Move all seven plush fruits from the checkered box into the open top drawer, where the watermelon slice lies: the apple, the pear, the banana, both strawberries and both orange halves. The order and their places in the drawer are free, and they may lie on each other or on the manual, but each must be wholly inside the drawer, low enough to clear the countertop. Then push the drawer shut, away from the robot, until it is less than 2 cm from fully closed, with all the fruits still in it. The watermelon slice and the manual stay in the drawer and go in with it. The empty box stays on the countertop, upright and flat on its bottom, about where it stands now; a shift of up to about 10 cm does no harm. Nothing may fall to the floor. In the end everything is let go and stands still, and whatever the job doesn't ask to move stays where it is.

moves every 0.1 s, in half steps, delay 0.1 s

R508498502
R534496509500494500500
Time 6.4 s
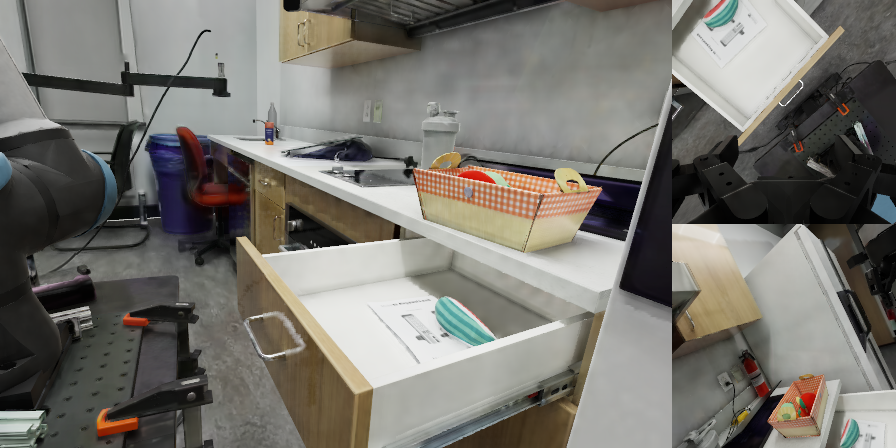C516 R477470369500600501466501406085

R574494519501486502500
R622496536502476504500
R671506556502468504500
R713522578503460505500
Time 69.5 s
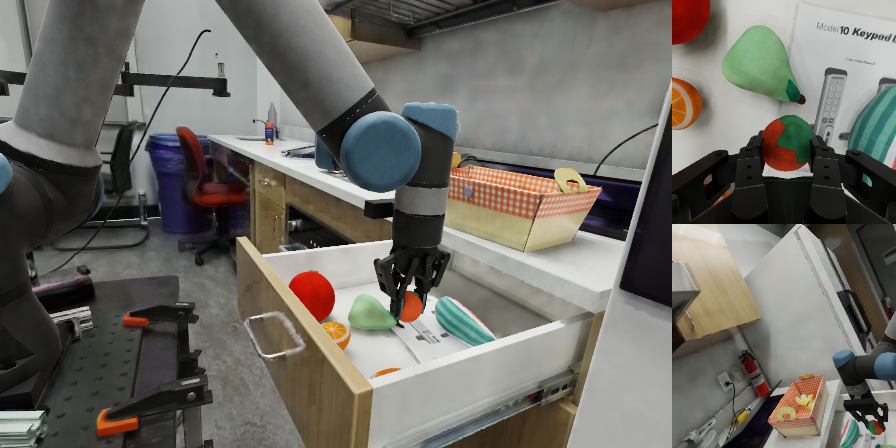C516 R527574386500600500587500550033

R472542490
R484522495
R492512498
R495506498
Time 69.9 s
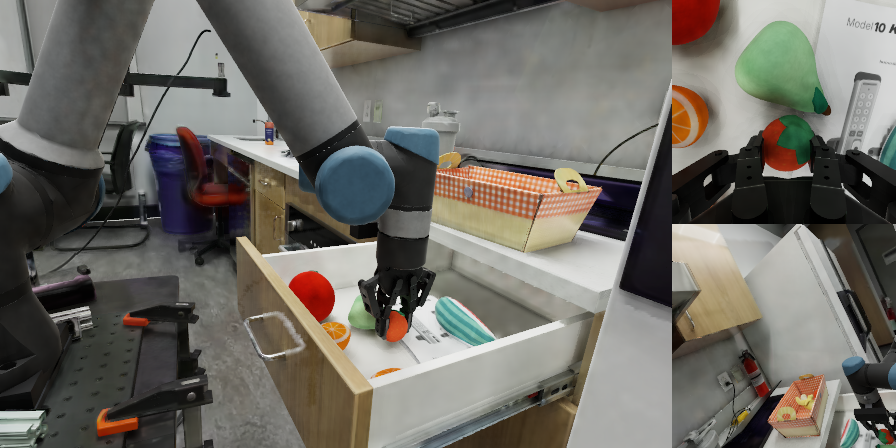C516 R523580384500600500587500550033

R497504499
R499504498
hold
hold
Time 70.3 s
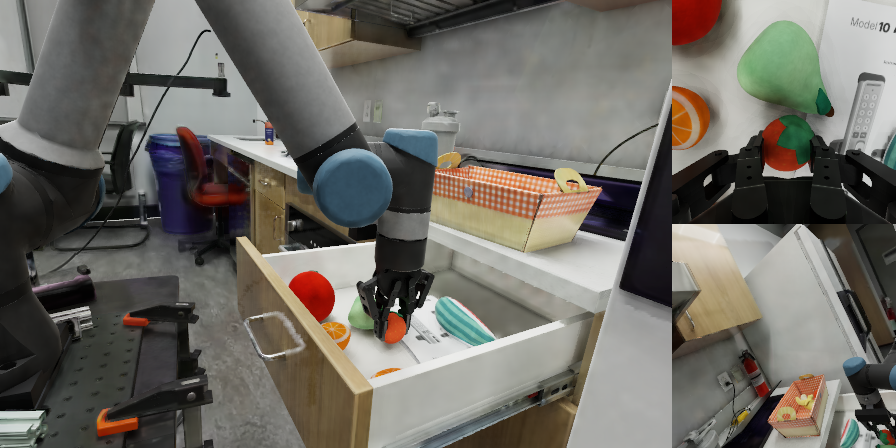C516 R522581384500600500587500550033

hold
hold
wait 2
R501498502500500500540
R501496502500500500540
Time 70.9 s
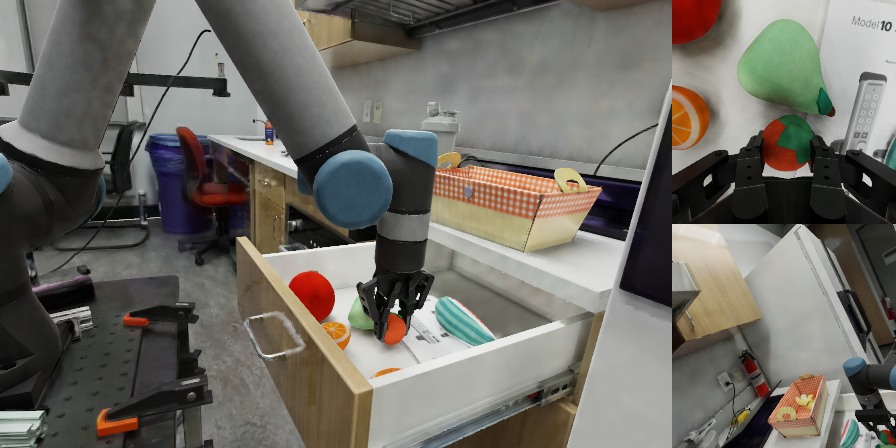C516 R522581384500600500587500550033

R501494502500500500540
R501494502499500498540
R501466502499500498538
R501440502499500498523
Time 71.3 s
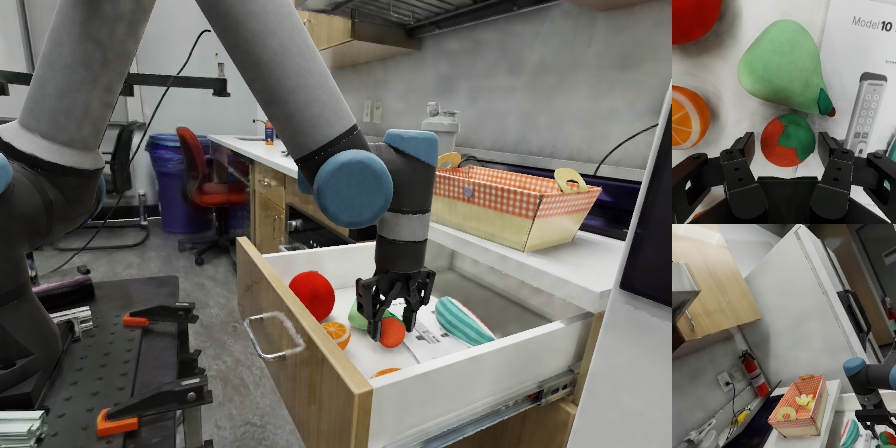C516 R522581384499600500587500550064

R505398504500500500509
R508364507500500500507
R519340515495500498500
R530326522488502499500
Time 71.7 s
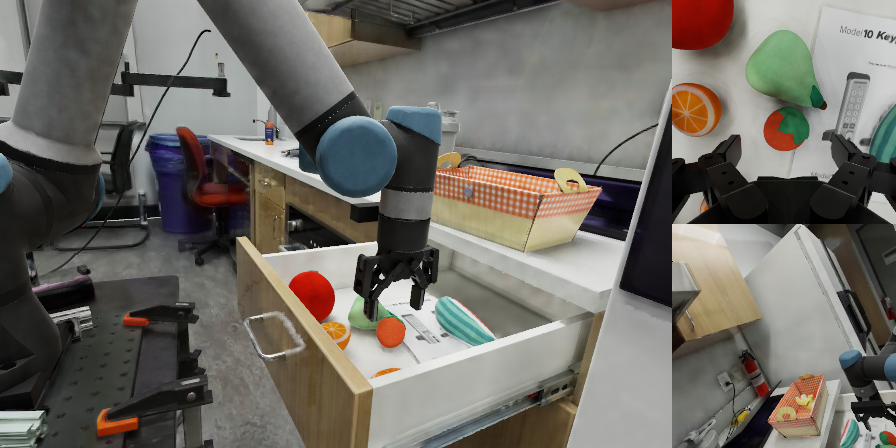C516 R523571384499600500587501550080

R527362520488502499500
R535362527486502499500
R542360532483502498500
R550348539481502499500
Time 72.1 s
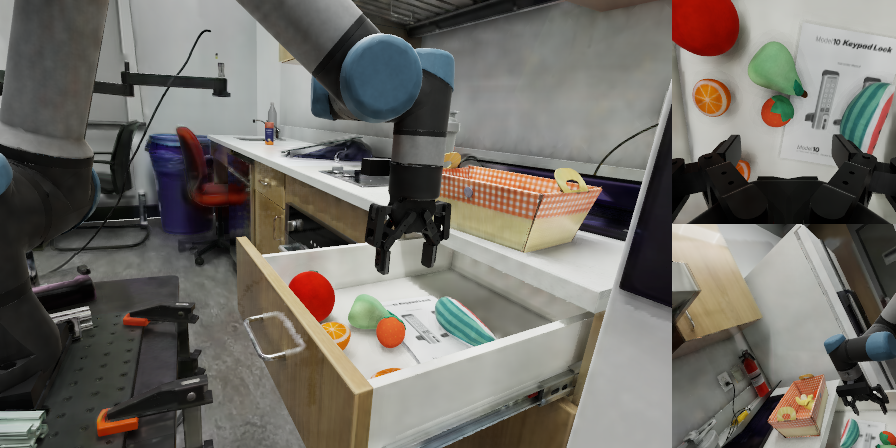C516 R526554387499600495587503549080

R558336544478502498500
R546368534483502498500
R547366536481502499500
R548362538481502499500
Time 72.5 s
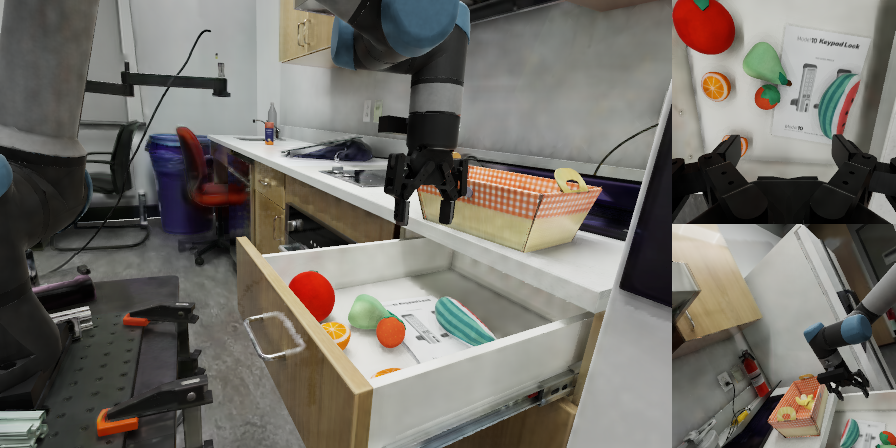C516 R532536391500599487588507548080

R558354544479504500500
R566346551477504499500
R577348558477504499500
R587352564475504500500
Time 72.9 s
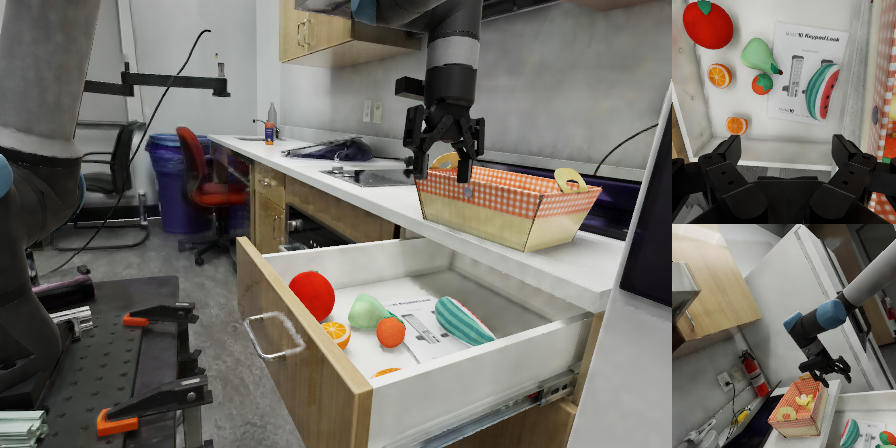C516 R539520396499598479588510546080

R569388552481502499500
R577398558481502499500
R585402565481502499500
R600402576479502500500
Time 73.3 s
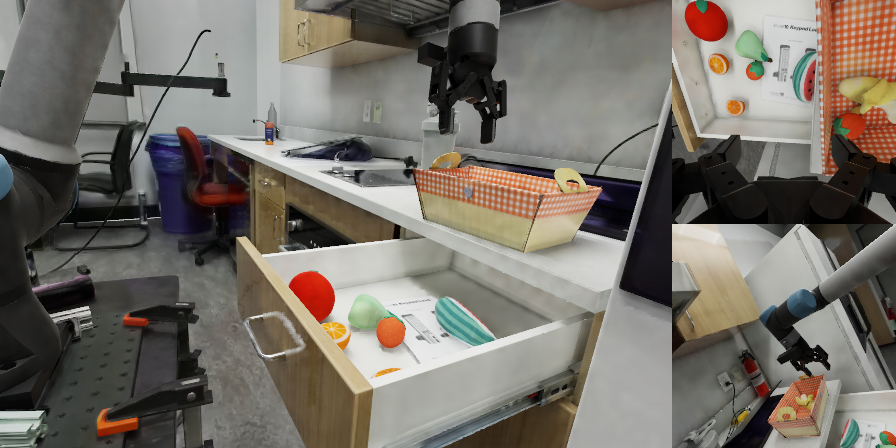C516 R549504403499596470589514544080

R612400585478504501500
R586424567482502501500
R558450548487502500500
R530474527493500499500
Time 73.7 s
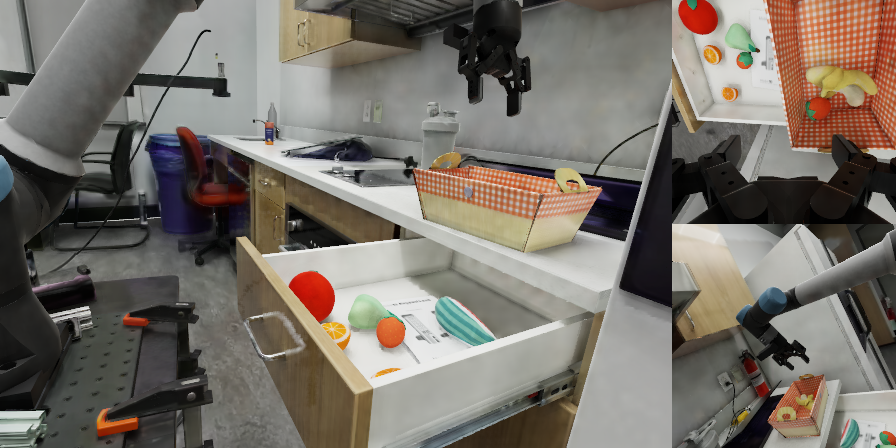C516 R561493411499593463589518541080

R515488515
R507496508
R502498504
hold
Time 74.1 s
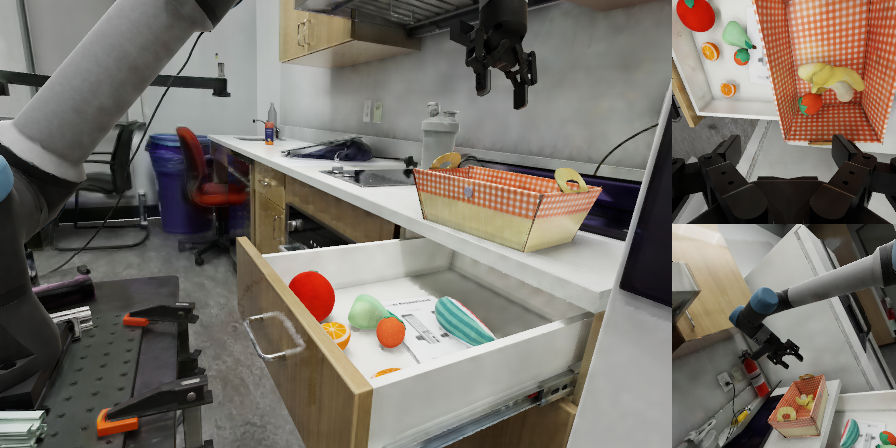C516 R564490414499592460589518541080

hold
hold
hold
hold
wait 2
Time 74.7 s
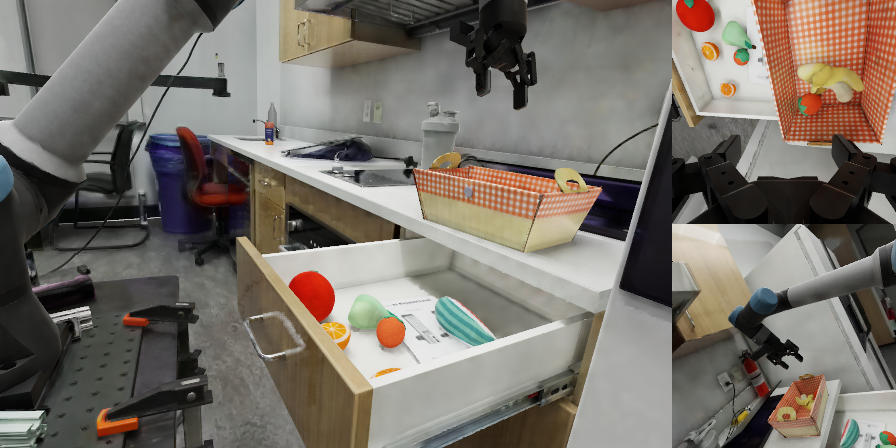C516 R564491414499592460589519541080

hold
hold
hold
hold
hold
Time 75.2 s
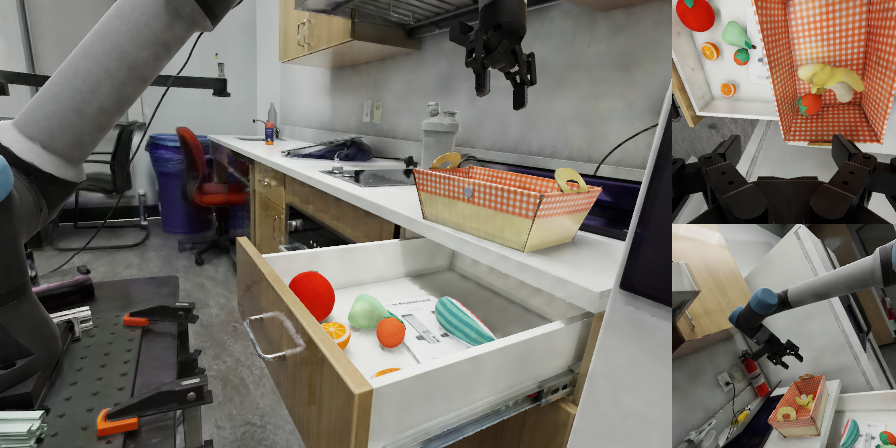C516 R564491414499592460589518541080

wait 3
R508514498
R527550490
R552604479
R573664463
R585716447
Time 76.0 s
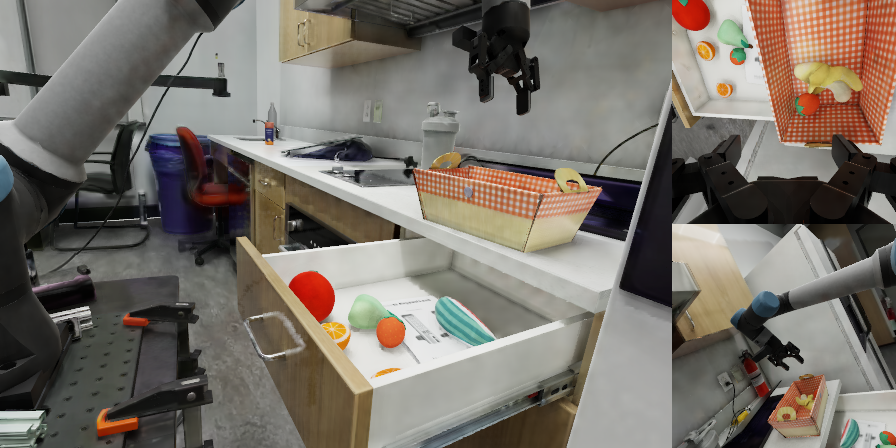C516 R566495413500592461589518541080

R568684454
R565702444
R554702439
R545698437
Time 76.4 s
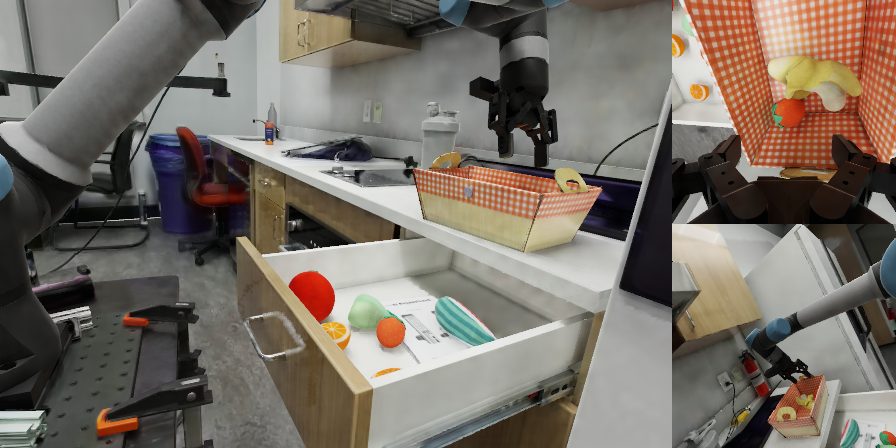C516 R575517407500592461589518541080

R532668446
R519622460
R509578475
R504546486
